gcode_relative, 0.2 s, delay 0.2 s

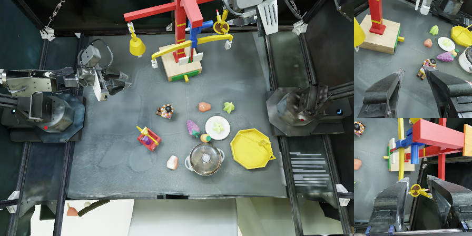R 136 -140 412, 29 56 -78, 83 26 50, 27. L 73 163 194, 24 -85 -47, -88 -39 26, 31. Camera -257 -3 828, 29 0 -96, -2 -100 0

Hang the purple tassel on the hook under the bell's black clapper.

T1 G91 G1 X0.0 Y0.0 Z0.0 A0.0 B0.0 C0.0 S27.8
T2 G91 G1 X-22.0 Y6.8 Z-15.8 A4.8 B1.9 C4.5 S32.1
